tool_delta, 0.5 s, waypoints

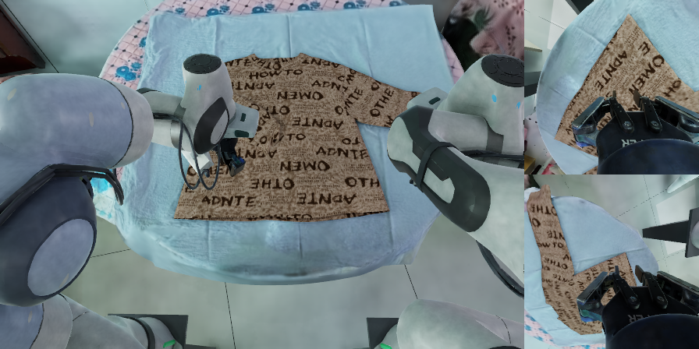R 312 736 360, -1 100 4, -23 4 -97, 42. L -119 836 435, 2 100 -10, -60 9 79, 43. Camera 933, -4 90 44, 100 4 0

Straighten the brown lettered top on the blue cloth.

R538493404526490539501 L380525499493493439499
